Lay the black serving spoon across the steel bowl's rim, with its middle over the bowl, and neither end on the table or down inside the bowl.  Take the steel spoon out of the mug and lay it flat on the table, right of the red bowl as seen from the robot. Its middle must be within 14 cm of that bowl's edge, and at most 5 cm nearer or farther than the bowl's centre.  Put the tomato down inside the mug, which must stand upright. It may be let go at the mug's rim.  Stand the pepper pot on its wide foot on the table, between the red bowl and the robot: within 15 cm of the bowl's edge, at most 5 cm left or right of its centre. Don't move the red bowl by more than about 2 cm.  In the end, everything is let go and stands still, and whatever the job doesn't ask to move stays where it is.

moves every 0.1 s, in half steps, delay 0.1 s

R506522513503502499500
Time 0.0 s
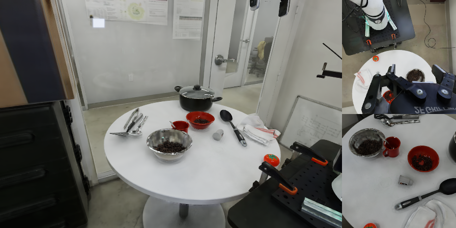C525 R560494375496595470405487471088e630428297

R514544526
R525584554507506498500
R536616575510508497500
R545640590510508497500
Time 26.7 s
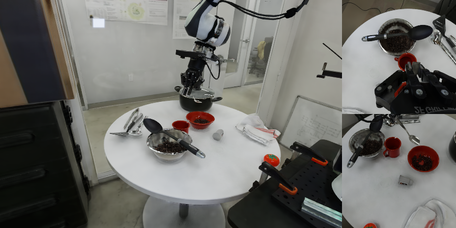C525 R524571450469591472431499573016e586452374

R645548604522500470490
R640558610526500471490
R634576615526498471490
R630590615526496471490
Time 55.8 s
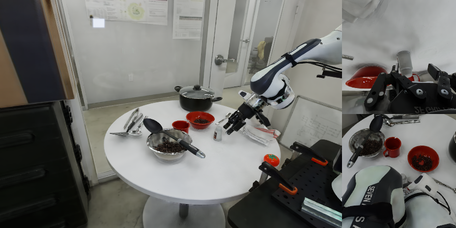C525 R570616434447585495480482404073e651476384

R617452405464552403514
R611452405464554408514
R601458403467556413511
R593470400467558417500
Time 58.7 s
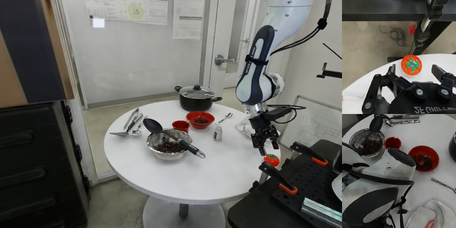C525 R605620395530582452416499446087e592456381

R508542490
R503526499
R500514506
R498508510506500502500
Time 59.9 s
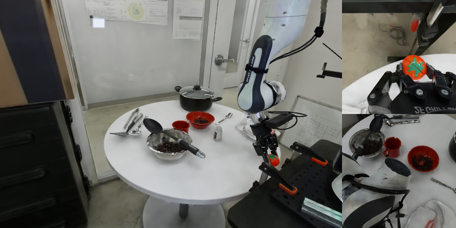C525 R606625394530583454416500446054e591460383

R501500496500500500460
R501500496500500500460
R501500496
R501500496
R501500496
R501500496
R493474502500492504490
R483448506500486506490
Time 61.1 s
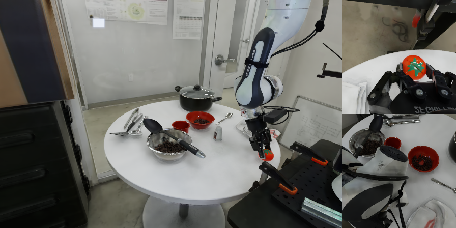C525 R596618401530588463429495430054e591454379

R340410579502422529490
R341422583502420529490
R344434586500420528490
R345442589501420526490
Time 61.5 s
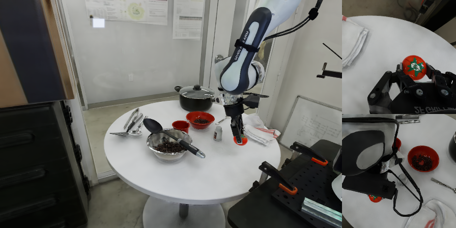C525 R570608413526594478461490408054e589449372

R344450591501418526490
R341456592502418524490
R337468593502418524490
R334478596501420526490
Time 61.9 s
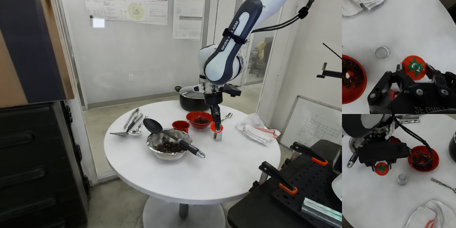C525 R547600426518598491501491400054e587450372

R331494597501420526490
R330506599501420526490
R359524584500432523490
R389538569499446519490
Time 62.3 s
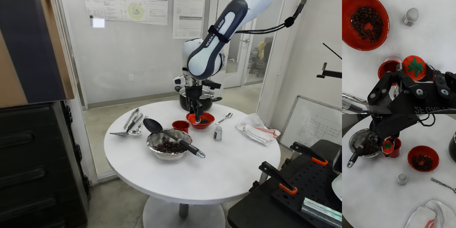C525 R524598439507600499538496408054e584456377

R423538550499460515490
R444532536500470511490
R461518524500480506490
R471506515499486504490
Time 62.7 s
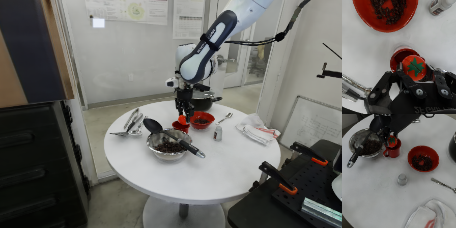C525 R516604444502600500551499414054e583464382

R475496510499490504490
R480494507499490504490
R483494506499492502490
R483494504499492502490
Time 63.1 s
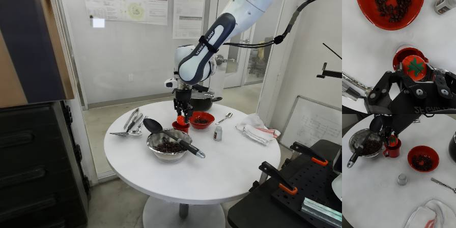C525 R515604445501600500552499415054e582466383

R486496503497494501490
R491498501
hold
hold
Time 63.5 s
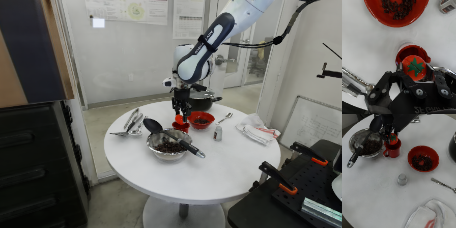C525 R513603446500600500555500416054e582466383

R501500496
R501500496
R500498496
hold
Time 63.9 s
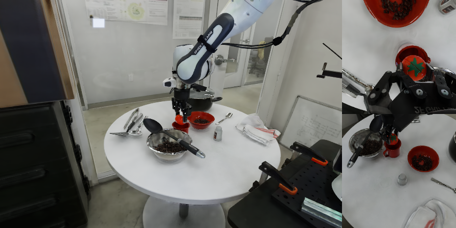C525 R513604445501600499555499417054e582467383

hold
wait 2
R503510499
R503520499
R504530500
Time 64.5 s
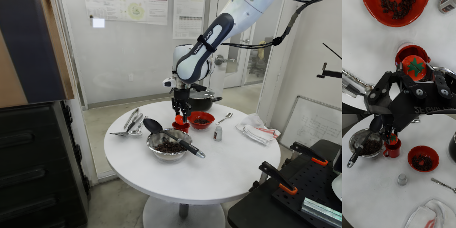C525 R513604445500600499555499416054e582467384

R504538501
R502532505
R500522511
R500512513506500502490
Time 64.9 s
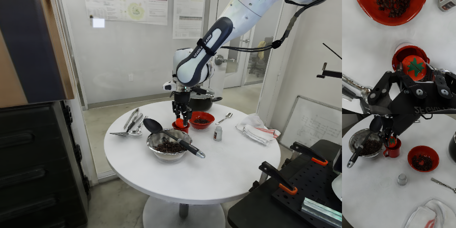C525 R514608443501600497554496416054e582469384

R499506515506500502490
R500504513506500502521
R500504513506500502521
R500506511506500500521
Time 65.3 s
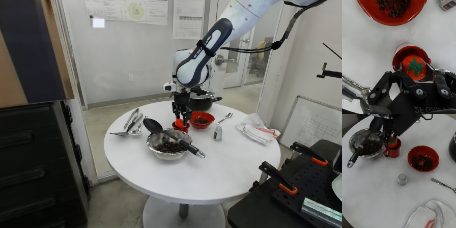C525 R514608444500600497554498416061e582469385

R500506506504498500514
R500504500
R499504497
hold
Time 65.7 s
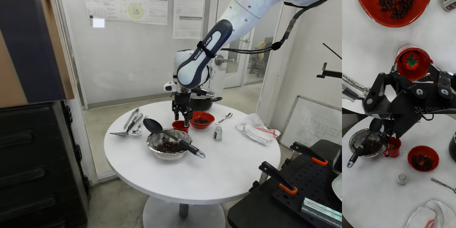C525 R513609445500600499554499416075e581470385

hold
hold
R504498501
R504498501
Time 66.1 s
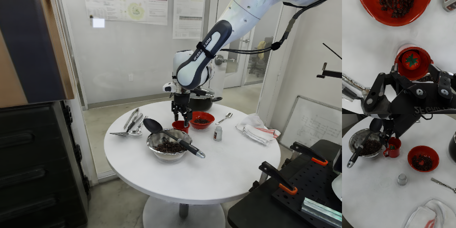C525 R513609445500600499555499417075e581470384

hold
R500468500
R500438500
R501384498
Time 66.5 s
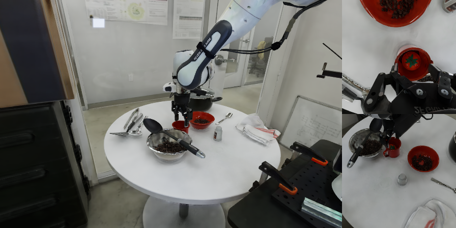C525 R513608446500600500555500417075e582468384

R504338495
R510326485
R516334474494502500500
R521388467492502499500
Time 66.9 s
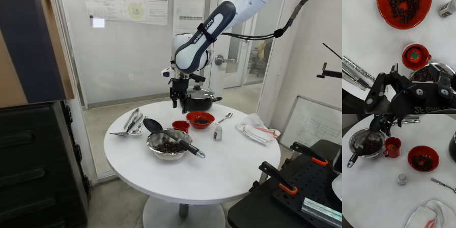C525 R511587450500600504555503416075e584460380

R522438465490500498500
R518478464490500498500
R514496469489500500500
R511498472489500500500
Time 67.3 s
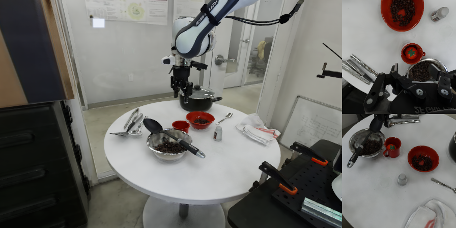C525 R513580448501600504554502416075e586454376

R509494476490500503500
R507490481493500502500
R505490487
R503490493
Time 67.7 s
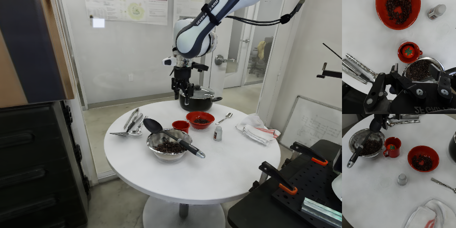C525 R513580446500600500554500416075e587453376

R502492494
R501496498
hold
hold
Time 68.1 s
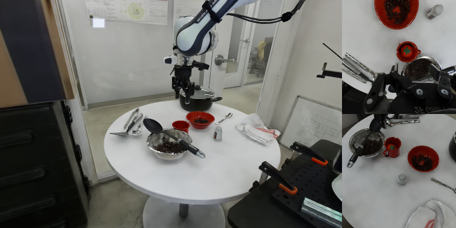C525 R514579445500600500554499416075e588452375

hold
hold
hold
hold
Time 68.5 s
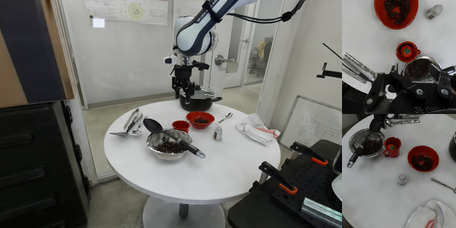C525 R514579445500600499554499416075e588452375

hold
hold
hold
hold
